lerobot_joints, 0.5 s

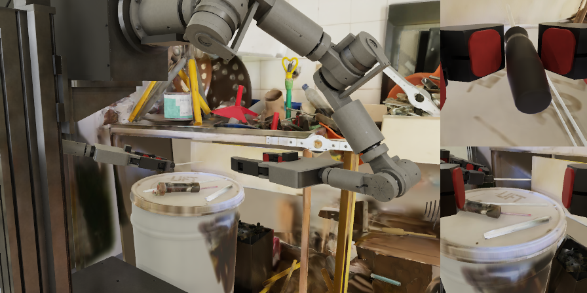R joints -37 56 69 44 -81 -122 12, 351 -257 -37, 32 95 -6, 95 -32 0, 106. L joints -35 -83 121 -116 4 -11 16, 393 162 -120, 83 -49 -25, -51 -86 0, 3. Camera -597 -862 218, 78 60 -18, 61 -79 1
{"right_j1.pos": -36.9, "right_j2.pos": 56.3, "right_j3.pos": 69.1, "right_j4.pos": 43.6, "right_j5.pos": -80.6, "right_j6.pos": -121.9, "right_j7.pos": 11.5, "right_grip.pos": 100, "left_j1.pos": -34.5, "left_j2.pos": -83.3, "left_j3.pos": 121.1, "left_j4.pos": -115.8, "left_j5.pos": 4.3, "left_j6.pos": -11.4, "left_j7.pos": 15.7, "left_grip.pos": 3}

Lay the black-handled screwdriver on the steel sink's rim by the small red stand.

{"right_j1.pos": -36.7, "right_j2.pos": 56.4, "right_j3.pos": 68.9, "right_j4.pos": 44.2, "right_j5.pos": -80.5, "right_j6.pos": -121.5, "right_j7.pos": 10.7, "right_grip.pos": 100, "left_j1.pos": -81.2, "left_j2.pos": -46.6, "left_j3.pos": 145.4, "left_j4.pos": -99.9, "left_j5.pos": -7.1, "left_j6.pos": -20.8, "left_j7.pos": -11.6, "left_grip.pos": 0}
